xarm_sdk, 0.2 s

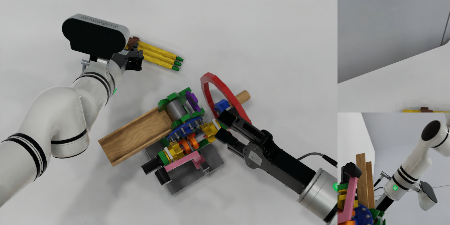R 329 -38 222, 68 72 -12, 17 0 99, 54. L 543 105 54, 64 -24 -73, -37 -93 -2, 28. Camera 165 64 935, 27 -3 -96, -11 -99 0
right.set_servo_cartesian([328.7, -38.5, 221.5, 96.8, -7.0, 135.9])
right.set_gripper_position(776)
left.set_servo_cartesian([542.8, 104.9, 54.1, -178.5, -42.8, -22.9])
left.set_gripper_position(406)

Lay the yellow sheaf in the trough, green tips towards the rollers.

right.set_servo_cartesian([328.8, -38.5, 221.5, 96.8, -7.0, 135.9])
right.set_gripper_position(782)
left.set_servo_cartesian([547.1, 99.7, 44.9, -180.0, -42.6, -21.2])
left.set_gripper_position(399)
